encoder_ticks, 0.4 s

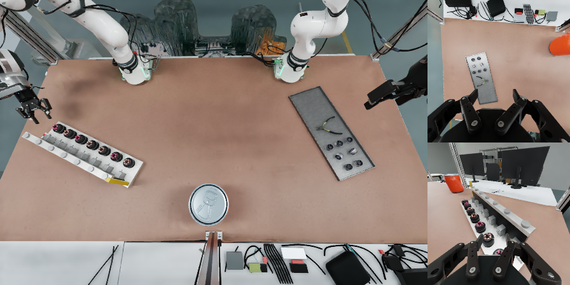R joints -40 23 -26 -124 74 107 -144, 406 -911 158, 75 39 -53, 48 -88 2, 61. L joints -1 1 -4 -84 3 85 -10, 552 508 514, 2 4 -100, 11 -99 -4, 88. Camera 818 25 943, -33 -2 -94, 0 100 -2
1589,2306,1754,637,2894,3264,414,61,2035,2060,2006,1090,2083,3017,1930,88

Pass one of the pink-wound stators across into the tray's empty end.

1431,2486,1781,701,3018,3050,283,61,2035,2060,2006,1090,2083,3017,1930,88
